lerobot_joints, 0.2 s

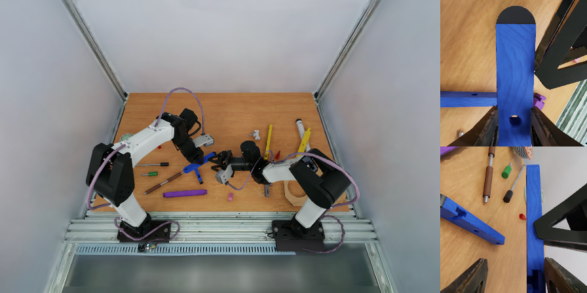R joints 40 100 34 41 -38 -89, 249 37 108, 16 93 -32, 33 25 91, 46. L joints -28 100 76 -63 25 26, 258 89 123, -15 -40 -90, -79 -50 35, 25. Camera -107 4 858, 51 0 -86, 0 -100 0
{"right_j1.pos": 40.0, "right_j2.pos": 99.5, "right_j3.pos": 34.2, "right_j4.pos": 41.2, "right_j5.pos": -38.2, "right_j6.pos": -89.5, "right_grip.pos": 50, "left_j1.pos": -27.6, "left_j2.pos": 100.0, "left_j3.pos": 76.4, "left_j4.pos": -63.0, "left_j5.pos": 25.1, "left_j6.pos": 26.3, "left_grip.pos": 27}

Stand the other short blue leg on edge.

{"right_j1.pos": 41.6, "right_j2.pos": 101.9, "right_j3.pos": 38.2, "right_j4.pos": 42.4, "right_j5.pos": -35.9, "right_j6.pos": -87.8, "right_grip.pos": 50, "left_j1.pos": -28.0, "left_j2.pos": 100.1, "left_j3.pos": 76.4, "left_j4.pos": -63.0, "left_j5.pos": 27.1, "left_j6.pos": 26.4, "left_grip.pos": 0}
